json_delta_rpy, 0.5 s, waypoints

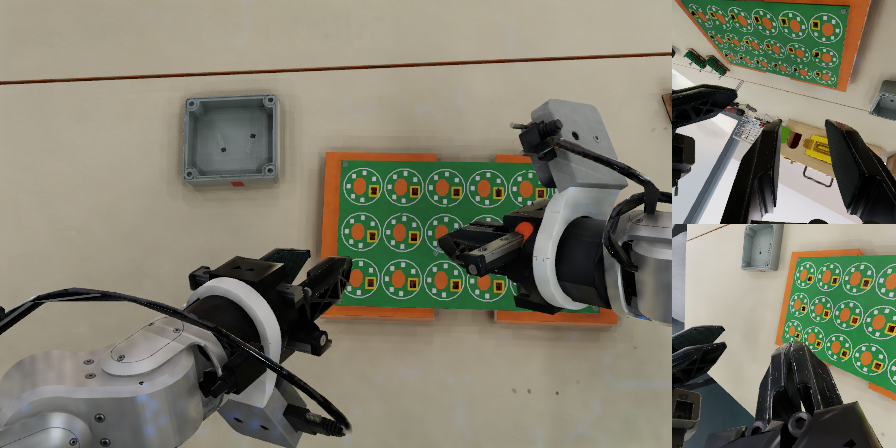R 305 -42 113, 28 69 -67, 45 -71 -55, 1. L 288 48 124, 56 -45 -70, 23 89 -38, 30. Camera 163 -12 690, 26 9 -96, 1 -100 -8

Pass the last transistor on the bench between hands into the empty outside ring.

{"right": {"position": {"x": -11.6, "y": -31.7, "z": -13.0}, "rotation": {"roll": -8.5, "pitch": -12.1, "yaw": -14.1}, "grip": 0.00}, "left": {"position": {"x": -11.4, "y": 15.3, "z": 2.5}, "rotation": {"roll": -12.5, "pitch": 14.0, "yaw": 14.9}}}
